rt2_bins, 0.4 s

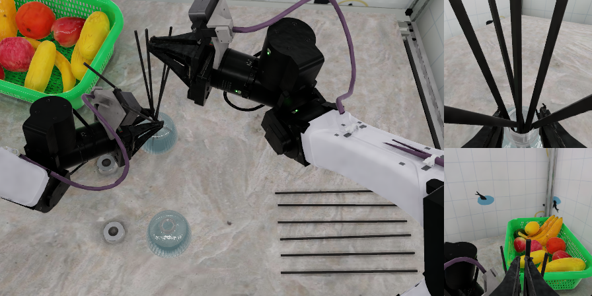R 380 34 274, 36 93 1, 93 -36 -3, 4. L 378 54 75, 51 -84 -21, -85 -52 2, 29. Camera 4 -5 708, 45 -9 -89, -3 -100 9

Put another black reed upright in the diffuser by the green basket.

0 128 128 127 128 129 128 255 128 128 128 129 126 127 204
